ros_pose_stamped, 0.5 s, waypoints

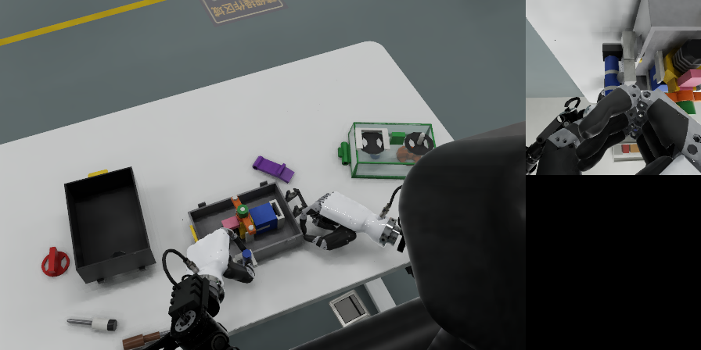R 391 -91 32, 1 96 -27, 88 12 47, 0, tips -66 122 182, -75 151 201, -73 119 151, -92 124 140, -112 129 130. L 364 37 98, 3 -82 -57, 100 2 3, 15, tips 49 118 184, 52 170 195, 53 126 143, 74 131 135, 94 134 126. Camera -26 173 968, 51 -22 -83, -39 -92 0
right_pose: {position: {x: 0.3913, y: -0.0911, z: 0.0315}, orientation: {x: -0.408, y: -0.683, z: -0.523, w: 0.304}}
right_gripper: {position: 0.0000}
right_thumb: {thumb_x: -0.0661, thumb_y: 0.1216, thumb_z: 0.1823}
right_index: {index_x: -0.0751, index_y: 0.1508, index_z: 0.2009}
right_middle: {middle_x: -0.0727, middle_y: 0.1191, middle_z: 0.1512}
right_ring: {ring_x: -0.0922, ring_y: 0.1237, ring_z: 0.1401}
right_little: {little_x: -0.1118, little_y: 0.1286, little_z: 0.1300}
left_pose: {position: {x: 0.3644, y: 0.0365, z: 0.0979}, orientation: {x: 0.624, y: 0.628, z: -0.317, w: 0.342}}
left_gripper: {position: 0.0150}
left_thumb: {thumb_x: 0.0490, thumb_y: 0.1178, thumb_z: 0.1845}
left_index: {index_x: 0.0524, index_y: 0.1704, index_z: 0.1947}
left_middle: {middle_x: 0.0531, middle_y: 0.1262, middle_z: 0.1434}
left_ring: {ring_x: 0.0740, ring_y: 0.1309, ring_z: 0.1349}
left_little: {little_x: 0.0944, little_y: 0.1344, little_z: 0.1263}

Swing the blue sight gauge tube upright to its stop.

right_pose: {position: {x: 0.3907, y: -0.1097, z: 0.0511}, orientation: {x: -0.406, y: -0.684, z: -0.523, w: 0.305}}
right_index: {index_x: -0.0750, index_y: 0.1505, index_z: 0.2008}
left_pose: {position: {x: 0.3632, y: 0.0369, z: 0.0977}, orientation: {x: 0.624, y: 0.626, z: -0.320, w: 0.340}}
left_gripper: {position: 0.0399}
left_thumb: {thumb_x: 0.0487, thumb_y: 0.1123, thumb_z: 0.1850}
left_index: {index_x: 0.0522, index_y: 0.1810, index_z: 0.1955}
